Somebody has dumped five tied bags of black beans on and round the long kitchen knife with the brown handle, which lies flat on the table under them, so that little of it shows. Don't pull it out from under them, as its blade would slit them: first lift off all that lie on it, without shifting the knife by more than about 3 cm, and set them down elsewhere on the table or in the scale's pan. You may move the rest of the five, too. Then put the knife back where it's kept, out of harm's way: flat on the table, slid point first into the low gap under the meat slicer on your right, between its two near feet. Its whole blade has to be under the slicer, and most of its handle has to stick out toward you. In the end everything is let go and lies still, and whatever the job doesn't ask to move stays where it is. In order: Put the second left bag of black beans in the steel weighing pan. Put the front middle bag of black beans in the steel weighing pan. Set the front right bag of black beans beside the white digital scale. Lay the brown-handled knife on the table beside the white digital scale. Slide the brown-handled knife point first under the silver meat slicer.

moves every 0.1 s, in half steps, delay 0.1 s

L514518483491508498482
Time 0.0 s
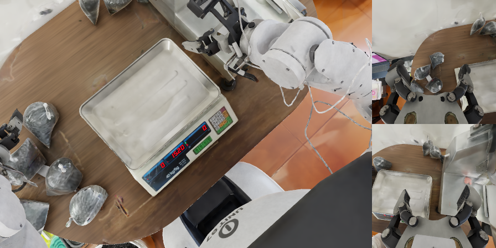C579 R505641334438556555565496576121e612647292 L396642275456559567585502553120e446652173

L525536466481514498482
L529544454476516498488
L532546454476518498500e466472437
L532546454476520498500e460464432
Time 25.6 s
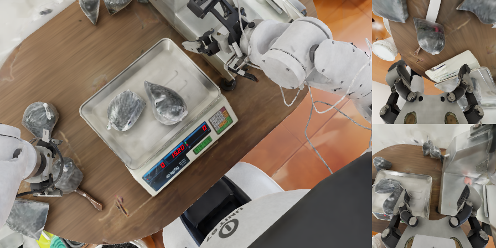C579 R505641334438556555565496576121e612647292 L417679253499600494498506600120e442559206

L485508490
L488508493499496502500
L486508492
L486508492500494500500
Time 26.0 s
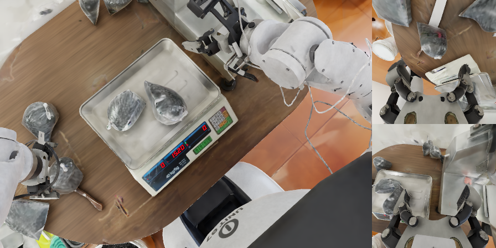C579 R505641334438556555565496576121e612647292 L415680252498600493496507600120e443559207

L486508492e507504511
L491504495e510500513
L495502496
hold
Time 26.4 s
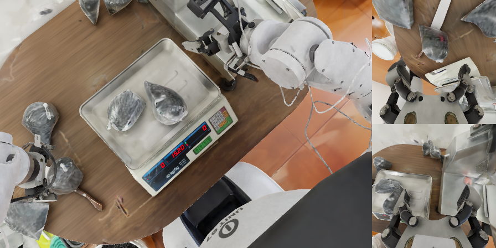C579 R505641334438556555565496576121e612647292 L414681250499600493494507600120e443562209

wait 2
L494514508485500496500
L487528516472502490500
L487548516482502493500
L489558507
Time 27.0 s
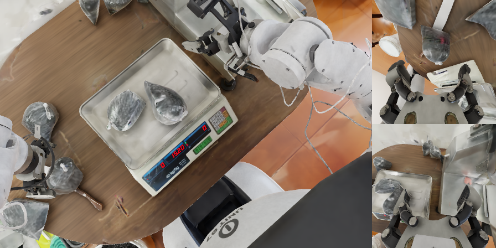C579 R505641334438556555565496576121e612647292 L412686253503598482495519598120e443569215

L498558493e504542524
L500550490e508534522
L500540487
L499534489
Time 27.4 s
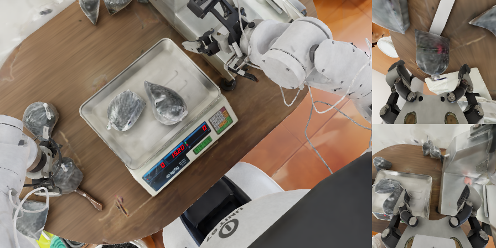C579 R505641334438556555565496576121e612647292 L412696251503598481495519598120e443577218

L501528493
L501522496
L501518496e508516512
L501516496e510514513
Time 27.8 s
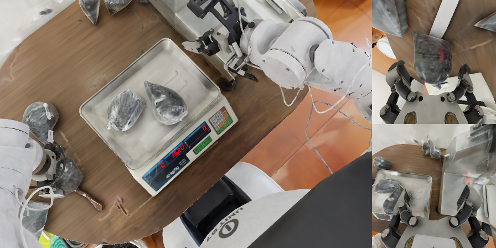C579 R505641334438556555565496576121e612647292 L412701251503598482495518598120e443580219

L498514493
L499516494
L500512497
L500508497498500499460
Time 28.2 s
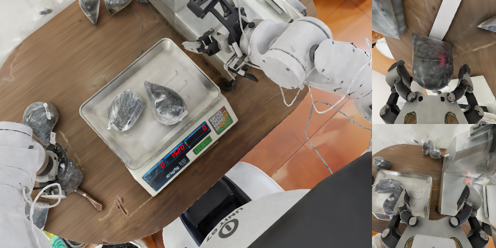C579 R505641334438556555565496576121e612647292 L412703250503598481495519598120e444582220

L498504499498500499460
L498502499500500500460
L498502499500500500460e508502506
L500502497500500500460e508502506
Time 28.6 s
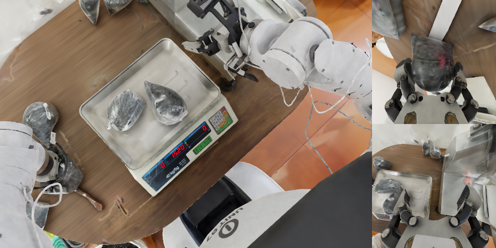C579 R505641334438556555565496576121e612647292 L412703250504598481495519598093e444583221

L500502497499500502460
L500502497499500502460
hold
hold
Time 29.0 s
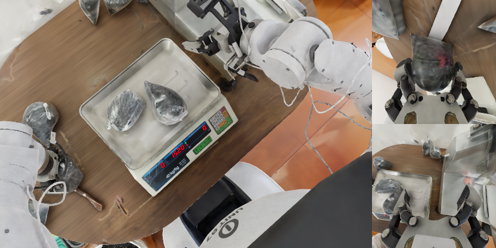C579 R505641334438556555565496576121e612647292 L412704250503598481495519598092e445582221

hold
hold
L500474500
L502448504
L498440532507500501490
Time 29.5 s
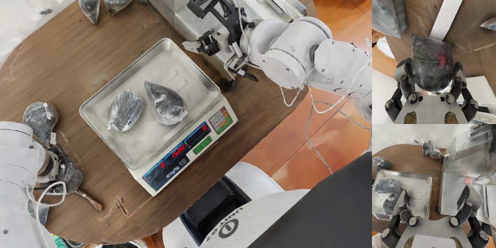C579 R505641334438556555565496576121e612647292 L413700249504598480495520598092e446580221

L497448554512500502490
L502474568513500503490
L500490577515502504490
L501502575515502504490
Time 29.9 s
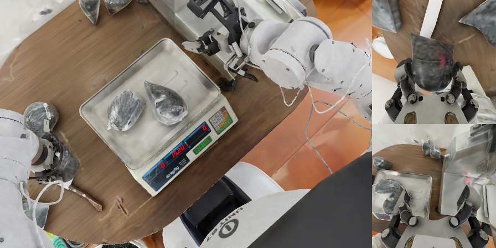C579 R505641334438556555565496576121e612647292 L413694261502599488495512599092e447578222

L502506574513500503490
L501502547509500502490
L501510537507500501490
L498518537507500501490
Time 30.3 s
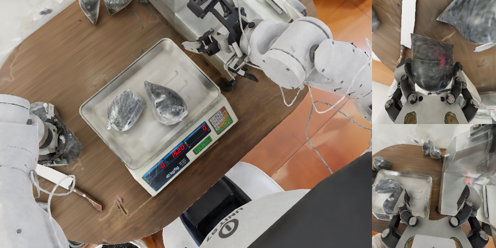C579 R505641334438556555565496576121e612647292 L413696271501600494495506600092e448583224

L502520540509500502490
L500510526
L499510514
L498514512
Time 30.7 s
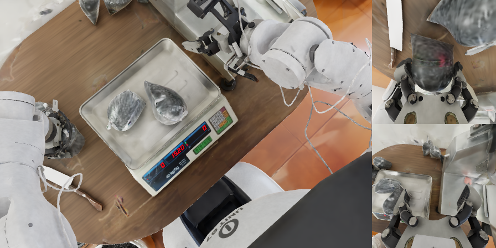C579 R505641334438556555565496576121e612647292 L413700276500600498495502600092e448588225

L500516510
L498514509
L498510509
L499510507
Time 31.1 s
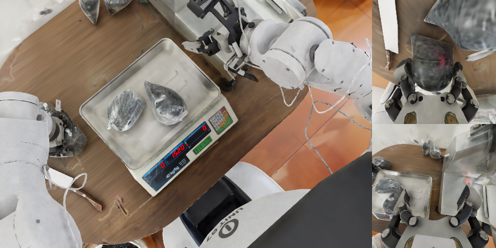C579 R505641334438556555565496576121e612647292 L413704276500600498495502600092e448592225

L498510509
L497508507
L498502506503500500524
L500500503503500500524
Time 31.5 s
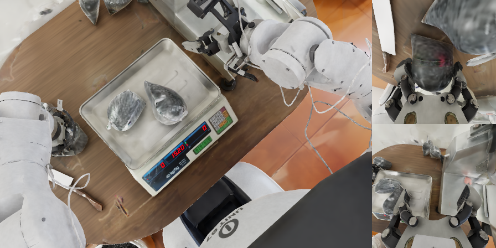C579 R505641334438556555565496576121e612647292 L413705277500600499495501600094e448594225

L502500501500500500521e506498505
L499498502500500500505e508498506
hold
hold
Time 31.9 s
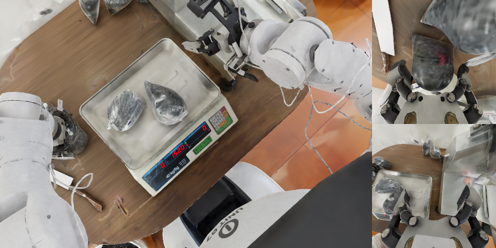C579 R505641334438556555565496576121e612647292 L413706277500600499495501600115e449594226

hold
hold
hold
hold
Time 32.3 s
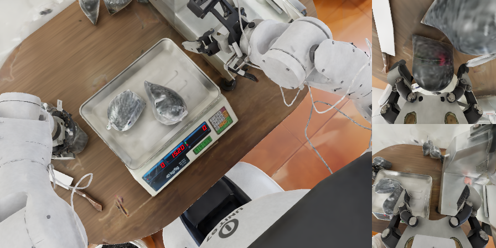C579 R505641334438556555565496576121e612647292 L413706277500600499495501600115e449594226

hold
L502470501
L502440501
L508416483502506501500
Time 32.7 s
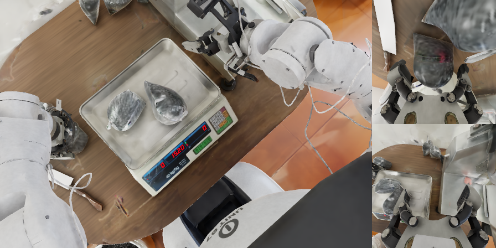C579 R505641334438556555565496576121e612647292 L413700277500600499495501600115e450588225

L519412464500510500500
L523426446500516500500
L519444441500524500500e500412462
L518470430498530499460e493432461
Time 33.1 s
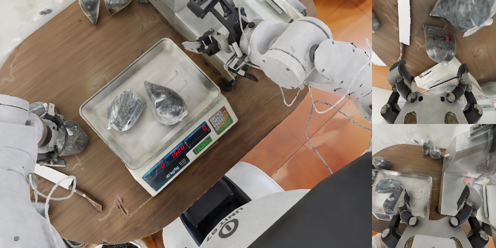C579 R505641334438556555565496576121e612647292 L417685267499600499511501599109e451569221

L518486433501532498460
L519506428500532497460
L513520426498530499461
L512532430498526499473
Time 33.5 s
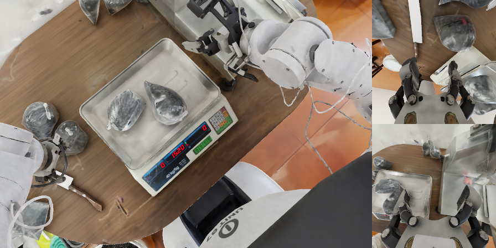C579 R505641334438556555565496576121e612647292 L419686255500600500532500595059e450561216

L513538433498524499487e478498480
L514546437498520499500e474506482
L518552443500516497500
L518552448500514497500
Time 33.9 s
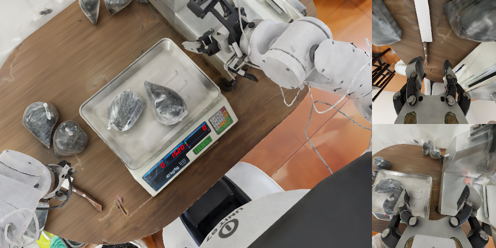C579 R505641334438556555565496576121e612647292 L421695244500600501547500588046e447562213

L513544454498508499500
L513536464498506499500
L509522479
L507518482
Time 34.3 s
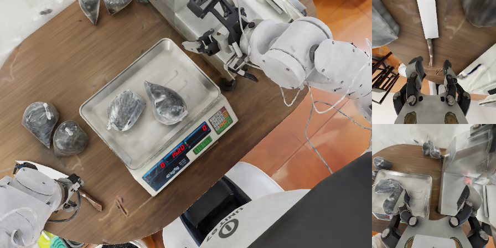C579 R505641334438556555565496576121e612647292 L423701237500600500551500586046e445565214

L505518484500502500500
L507520482
L505518484
L506516487498502499500
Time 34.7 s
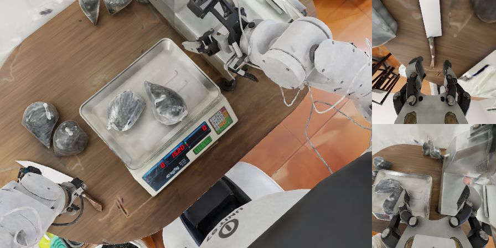C579 R505641334438556555565496576121e612647292 L424704235500600501552500585046e444566214

L506514487
L504514488e488508493
L504514488e486508492
L508510491
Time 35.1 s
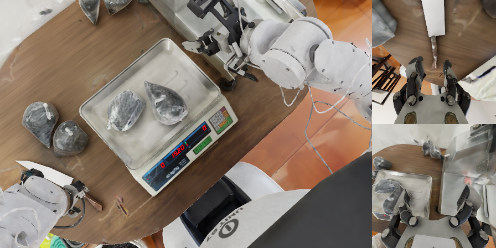C579 R505641334438556555565496576121e612647292 L424707233500600500553500585046e443568213

L505504494
L503502497
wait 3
L501506498
L501512498500502500500
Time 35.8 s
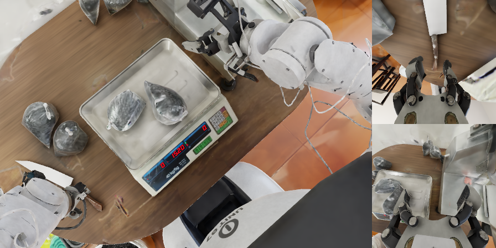C579 R505641334438556555565496576121e612647292 L425708232500600500553500585046e442569213

L500512500
L499512502
L497514503
L497512503
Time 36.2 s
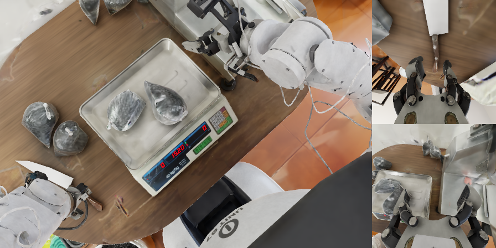C579 R505641334438556555565496576121e612647292 L425711232500600500553500585046e441571214

L497510503
L497512503502502501500
L500512503
L500512503
